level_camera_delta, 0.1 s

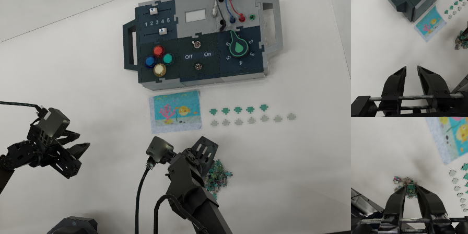R -181 824 -71, -4 100 -7, 49 8 87, 20. L -465 722 0, 23 94 24, 78 -3 -63, 30. Camera 859, -29 95 7, 96 29 0

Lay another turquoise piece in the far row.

R521496522502522499494 L500500500500500500501
